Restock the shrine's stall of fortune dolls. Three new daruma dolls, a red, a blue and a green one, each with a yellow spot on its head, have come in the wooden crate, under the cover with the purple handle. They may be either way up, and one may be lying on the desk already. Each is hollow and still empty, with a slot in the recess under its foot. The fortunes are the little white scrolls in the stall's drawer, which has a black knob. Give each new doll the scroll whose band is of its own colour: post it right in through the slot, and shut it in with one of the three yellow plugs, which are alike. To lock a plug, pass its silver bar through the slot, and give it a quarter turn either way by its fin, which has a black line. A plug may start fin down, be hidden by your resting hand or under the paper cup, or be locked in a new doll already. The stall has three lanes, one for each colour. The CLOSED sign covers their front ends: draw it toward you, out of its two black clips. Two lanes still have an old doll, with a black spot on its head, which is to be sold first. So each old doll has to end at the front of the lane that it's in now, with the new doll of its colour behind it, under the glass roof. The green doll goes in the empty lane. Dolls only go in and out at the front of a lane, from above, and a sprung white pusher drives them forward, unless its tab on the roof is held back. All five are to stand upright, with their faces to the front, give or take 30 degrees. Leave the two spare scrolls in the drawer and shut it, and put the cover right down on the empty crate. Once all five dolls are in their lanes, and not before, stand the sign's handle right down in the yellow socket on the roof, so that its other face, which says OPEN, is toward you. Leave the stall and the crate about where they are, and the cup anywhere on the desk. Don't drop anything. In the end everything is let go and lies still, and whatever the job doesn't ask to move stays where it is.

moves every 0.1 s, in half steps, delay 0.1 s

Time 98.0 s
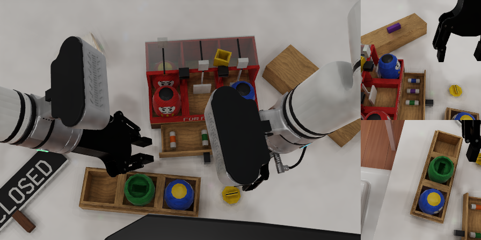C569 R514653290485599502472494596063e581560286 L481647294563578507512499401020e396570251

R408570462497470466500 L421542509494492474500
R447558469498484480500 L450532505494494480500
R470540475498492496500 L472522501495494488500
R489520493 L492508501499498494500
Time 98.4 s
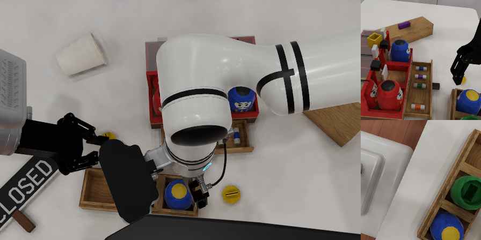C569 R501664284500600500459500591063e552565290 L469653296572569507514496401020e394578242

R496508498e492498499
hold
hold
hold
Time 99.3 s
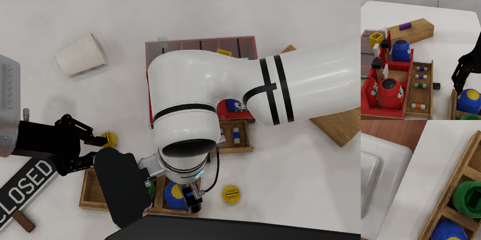C569 R499669284500600501461499592063e549568289 L468654296572569508515495401020e395579241

R493538493
R497536494
R500526496
R500516496
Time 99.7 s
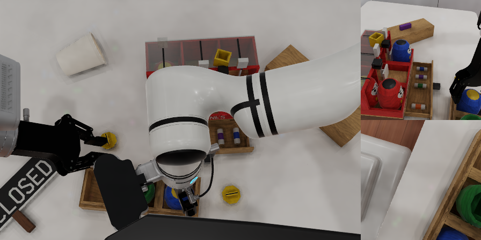C569 R499675283500600500462500592063e547572287 L468654296572569508515495401020e395579241

R500508496500498500460
R500504498500498500460
R498502498500498500460
R500502498500500500460
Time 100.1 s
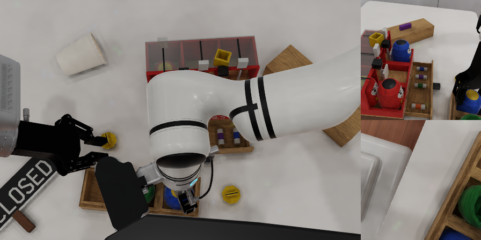C569 R498676283500600500461500592047e547573287 L468654296572569508515495401020e395579241

R500502498500500500460
R500502498500500500460
hold
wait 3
R500490498 L502496500488488497540
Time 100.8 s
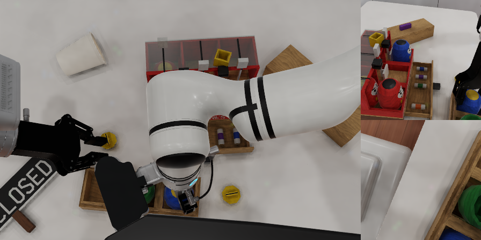C569 R498676283500600500461500592047e547572287 L468654296572569508515495401020e394579241

R500478498 L506492499475476492540
R498454500 L512486497455456486531
R500438502 L514484495438440482512
R502430504 L516480495434438480500
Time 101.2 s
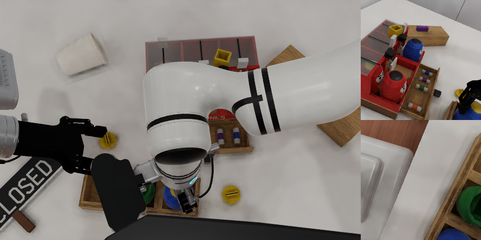C569 R498668282499600499461500592047e549568289 L471651296576564510543461419063e394579240

R505430506 L516480495432438480500
R507412530495508516490 L516480497430440478500
R513396551491516533490 L516480497430442476500
R524396570491522535490 L516480497430444476500
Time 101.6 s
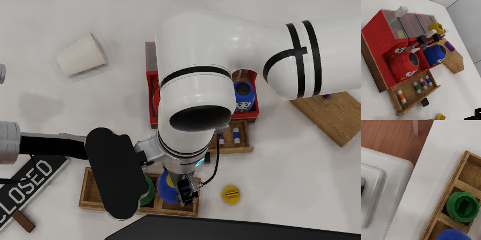C569 R498649287487599496465499594047e559560291 L475646295581557514558422477063e392577238

R524402564489522535490 L516480497427446474500
R520430544490516525490 L516478497425448473500
R519460528493510513490 L518478496425450473500
R507482511497504506490 L518480496425452473500
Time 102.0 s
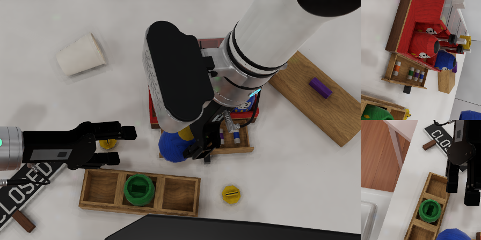C569 R501634296468594492475500597047e577556290 L479642294586548517536419546063e391575236

R502496504 L518478496423452471500
L516478497421454471500
L516478497421458469500
L516480499427462470500
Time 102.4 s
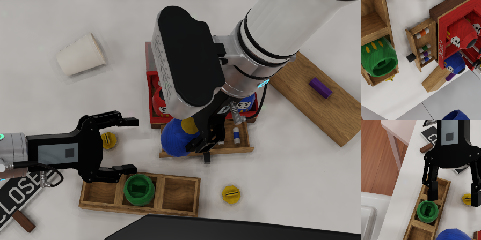C569 R501633297467594492476500597047e579555290 L483638293589540521496460591063e390573236

L518480498431466472500
L512484499452478480500
L506490501473488488500
L502496500488494495500
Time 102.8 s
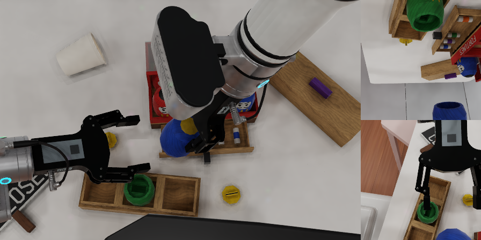C569 R501633296467594492476500597047e579555290 L485635293591535524475498597063e390573236

hold
hold
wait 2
L512506503
L525510506
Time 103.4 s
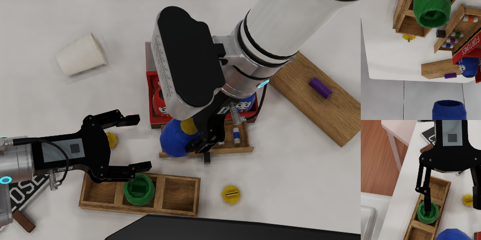C569 R501633296467594492476500597047e579555290 L486635293591535524474500597063e390573237

L541512508
L549514510
L545512510
L539510509
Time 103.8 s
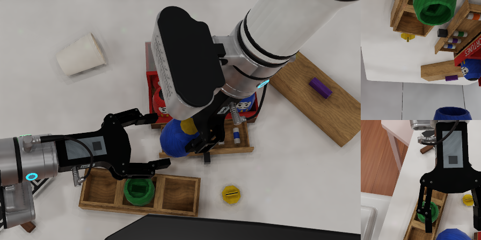C569 R501633296467594492476500597047e579555290 L494638295591535524474500597063e393577240

L533510507
L531508505
L520506504
L514504503
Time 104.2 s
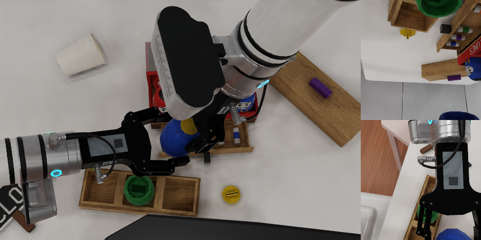C569 R501633296467594492476500597047e579555290 L499640296591534524474500597063e395580243

L506502501500502500460
L504500502500502500460
L502500500500502500460
L502500500500500500460
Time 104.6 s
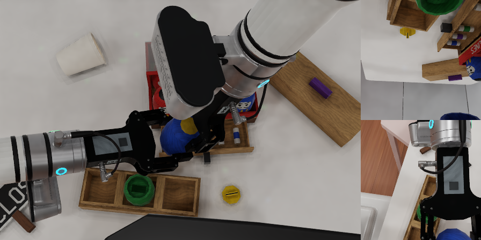C569 R501633297467594492476500597047e579555290 L500640297591534524475500597052e396580244

L502500500500500500460
hold
hold
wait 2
R500500500500500500518
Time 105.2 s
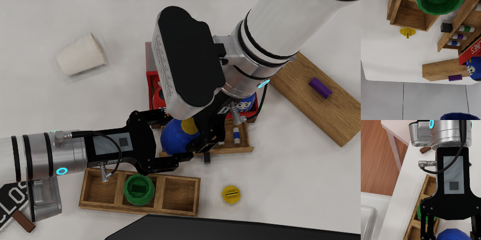C569 R501633297467594492476500597047e579555290 L500640297591535524475500597052e396580244

R500500500500500500518
R500500500500500500515
hold
hold
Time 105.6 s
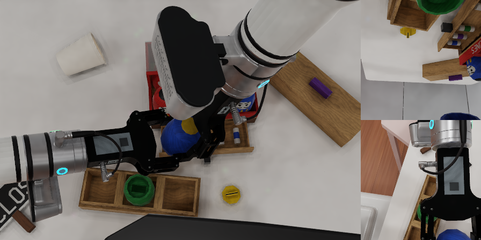C569 R501633296467594491476500597063e579555290 L500640297591534524475500597052e396580244

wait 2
R506486501 L496500500514506505490
R510472503 L490502499531510511490
R521458506500506498460 L482504500556516521490
R527450508500512496460 L476508496575524529490
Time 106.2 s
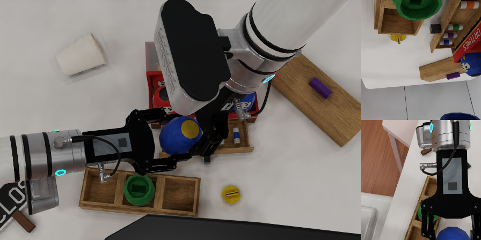C569 R503628297467594491477501597051e581553289 L499640297590536525484474595052e395581241

R535502511497546490467 L472510497579528533490
R543558512496578482485 L470510497577528533490
R547582510499584484495 L470510497577530535490
R537580511503586490500 L471510495578532537490
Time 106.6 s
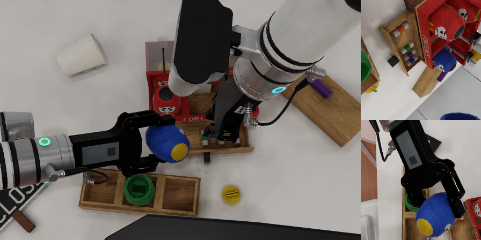C569 R511636299475597504528503596018e583551289 L493642296586542529517423562052e393582234

R539582509505588491500 L472508497578534537490
R535580507508586495500 L472510497576534537490
R535582505510584501500 L471510495574536537490
R536586503510586503500 L473510494574536539490
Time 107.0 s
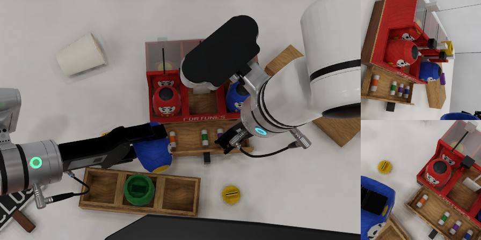C569 R520653301488597522584498554018e580560289 L488643296581548533550414501052e392582228

R534586501512580505500e477582492 L473510494572538540490
R530584503515574507500e478588484 L473508494570540542490
R513576513509542505500 L474508496570540542490
R504572518502514502500 L474508496570542542490e503508468
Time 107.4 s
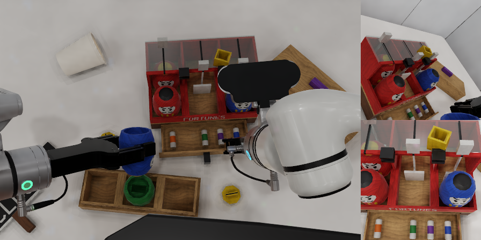C569 R527670303499594534600499507018e577574287 L482644295576553537564449442052e392583222

R500550518 L474508496562540541490
R499532510 L477508494556536537490
R499516506 L484504497539526527490
R500506500 L490504497522514516490
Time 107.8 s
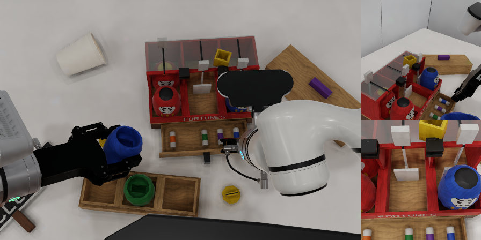C569 R526678306499594534600500504018e576580285 L478646295572557540552494415052e392583218

L494500501511508507490
L496500500
hold
hold
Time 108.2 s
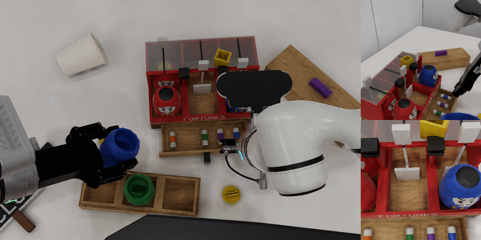C569 R526678306499594534600500504018e576580285 L477646295571558540549499413052e392583218

hold
R503508506
R503514510
R499524514
R498532518
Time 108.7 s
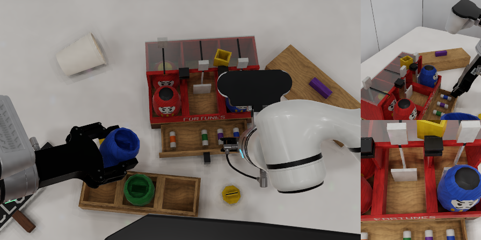C569 R527681308499594534600499504018e576581284 L477646295571558540549499413052e392583218

R497532514
R497530508
R496522504
R498514502
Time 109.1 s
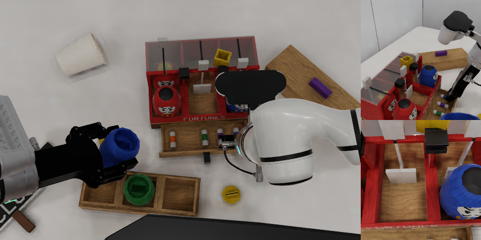C569 R527687311499594534600499504018e575584283 L477646295571558540549499413052e392583218

R498506502500500500482
R498502500500500500482
R498500500500500500491
R498498500500500500491
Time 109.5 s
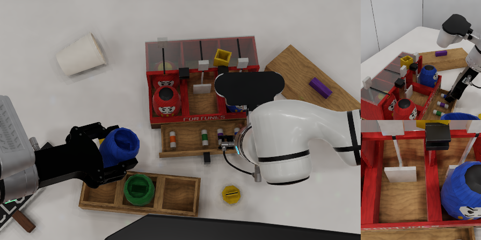C569 R527687311499594534600499504010e575584283 L477646295571558540549499413052e392583218

R498498500500500500491
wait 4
R499488494
R501476490
R501452486500502504491
R502432482501504506491
R489426485495524531491
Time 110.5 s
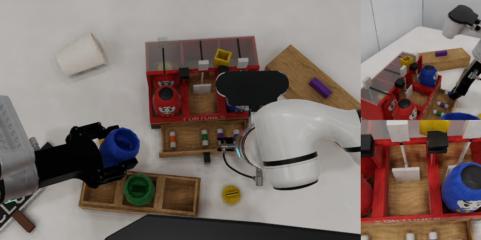C569 R525678307496594534600503502010e580581283 L477646295571558540549499413052e392583218

R475428490489544555491
R481434490482550562491
R481436486474552563491
R478434484465552561491
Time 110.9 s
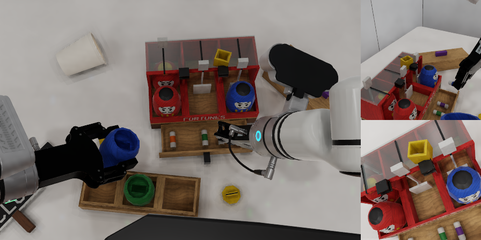C569 R516662304464589528583544466010e597578276 L477646295571558540549499413052e392583218

R476436482461548562491
R472434484455546560491
R472434484449544559491
R471430489443540557491 L508500501510500503490
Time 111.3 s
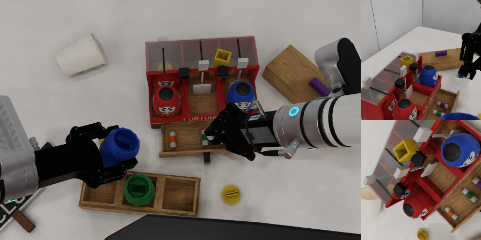C569 R508647300434573518542555428010e610578264 L477646295571558540549499413052e392584217

R469432487437536556491 L514500503518500504490
R465430487432532552491 L530498501533502505490
R462432477428526553491 L543496504545504504490
R466444479436518544491 L551494503535506491490
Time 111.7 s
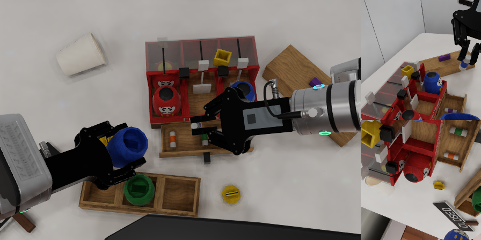C569 R501631298412548507505523403010e612582257 L483645295570550551545524414052e397590211

R470458483445510535491 L551494505524504478490
R483486493472504519491 L553492505510504459490
R494514497492502505491 L558492499499506446490
R500522498 L556488501490504439490
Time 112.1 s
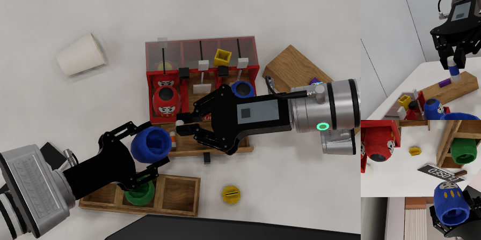C569 R497627296406535501499500400010e609589255 L492645296581526552547524415052e412604206

R502524500 L556488501484504435490
R502518500 L541486504490502453490
R500512498 L530486501493502468490
R500508498 L514492501497502484490
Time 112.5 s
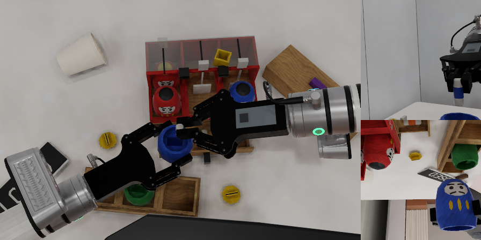C569 R497630296406535501499500400010e608591254 L499644296587501550550501413052e423612211

R502506498 L506496501
R502504500
hold
hold
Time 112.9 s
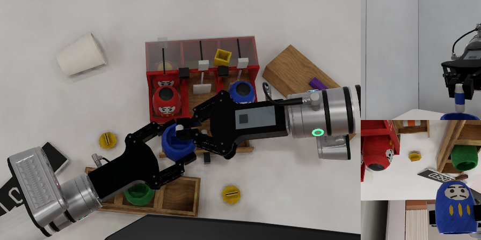C569 R498631296406535501499500400010e608591254 L500643297587500550550499413052e425613213

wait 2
R500504498
R500506498
R500510500502500498491
R500514498
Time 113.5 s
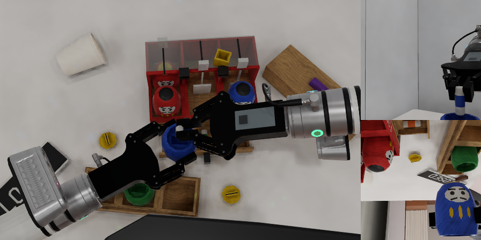C569 R498632296407536501499500400010e608592254 L500643297587500549549499413052e425613213

R498512498502500498491
R498512500
R500510502
R500512500
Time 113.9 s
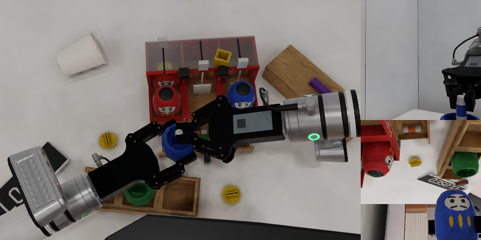C569 R497634296407537501499501400010e607592254 L500643297587500549549499413052e425613213

R500508498
R500508498
R500512500
R500512500
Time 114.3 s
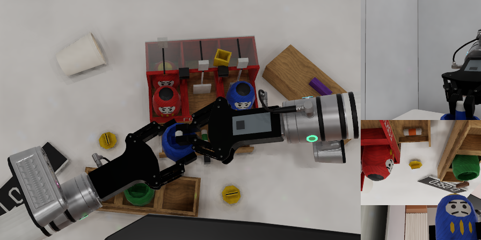C569 R497636296407537501499501400010e606593253 L500643297587500549549499413052e425613213

R500508500
R500506498
hold
hold
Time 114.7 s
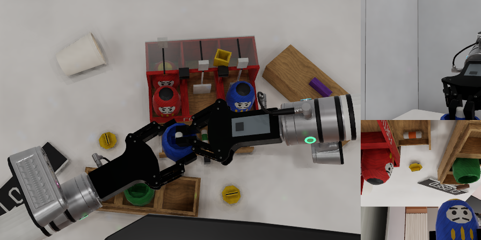C569 R497638296407537501499501400010e606594253 L500643297587500549549499413052e425613213

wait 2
R500500500502500500514
R500500500502500500512
R500500500500500500509
hold
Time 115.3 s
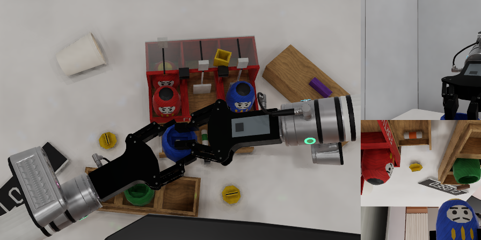C569 R497638296407536502499502400020e606594253 L500643297587500549549499413052e425613213

hold
hold
R500484500
R500466500
R512452495504498478500 L478502498
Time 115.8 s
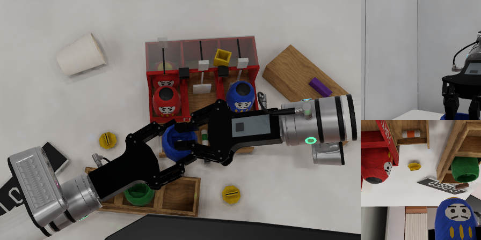C569 R497634295407536501500501400021e608588256 L500643297587499549549499413052e424613213

R525450492508498457500 L453502496
R541470490516494438500 L417504493
R549494488515492426500 L395504489
R548526494519486426500 L415504492
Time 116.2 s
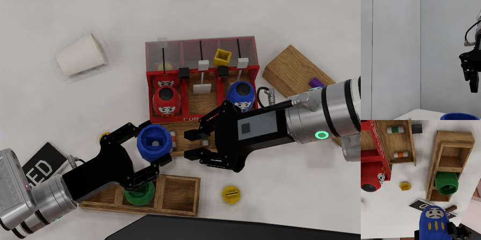C569 R504631289430571499501499400021e608564269 L484643296587499550550499413052e420611214

R541560492519482426500 L447502493
R537610483513480426500e342460599 L478502496
R526644476507480427500e307520588 L492502499
R518650474503482442500
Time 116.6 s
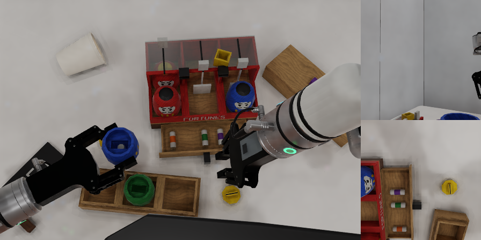C569 R517655287481598501509503400021e585551286 L478643295587499549549499413052e416609216

R511650469500484456500
R514606475498492476500
R500556482498494496500
R502522496
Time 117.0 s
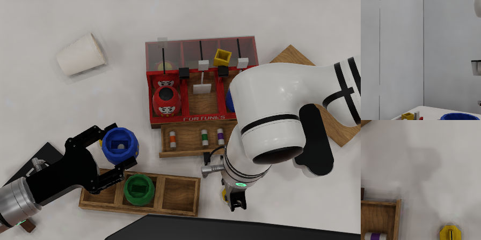C569 R520677284501600501516501401021e564563291 L478643295587499549549499413052e416609216

R498506496
R494500497
R496500496
R496500498
R496500498
hold
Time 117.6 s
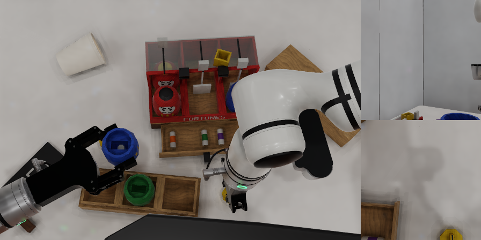C569 R520677284500600501516500401021e564564291 L478643295587500549549499413052e416609216

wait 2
R502506500
R504512502
R510526503
R514536503
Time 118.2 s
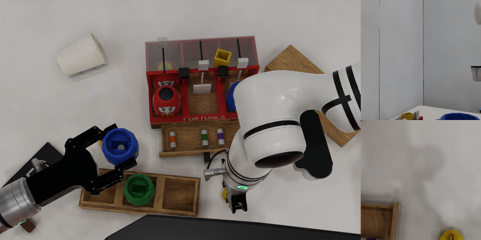C569 R521680284500600500516500401021e565566291 L478643295587500549549499413052e416609216

R510538501
R504534500
R500524498
R502518496
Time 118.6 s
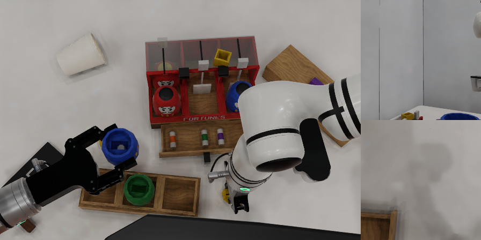C569 R522687284500600500516500401021e565570290 L478643295587500549549499413052e416609216

R500510498500500500480
R502504500500500500480
R500500500500500500491
hold
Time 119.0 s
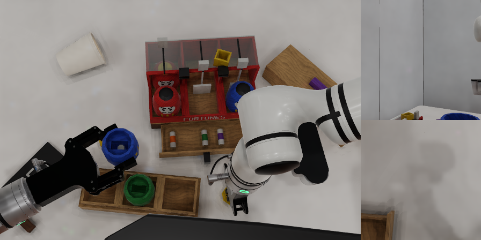C569 R522688284500600500516500401005e565571290 L478643295587500549549499413052e416609216

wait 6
R502486500
R500470500
R487440511500502500496
R476414518500506500496
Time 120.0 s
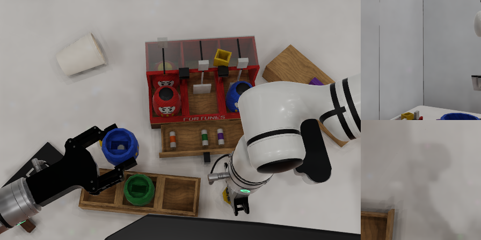C569 R521681284500600499515499401005e564566290 L478643295587500549549499413052e416609216

R462398526502508500496
R456392528502510498496
R453388530502510500496
R453388530502510500496
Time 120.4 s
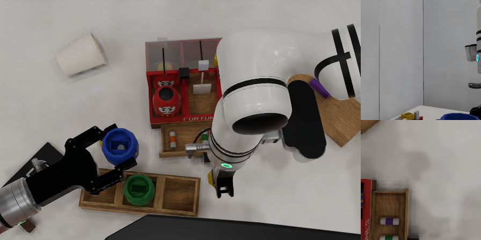C569 R511659288499600499508499400005e560553291 L478643295587500549549499413052e416609216

R453388530502510498496
R450388529502510500496
R454396526502510500496
R458404526500510500496
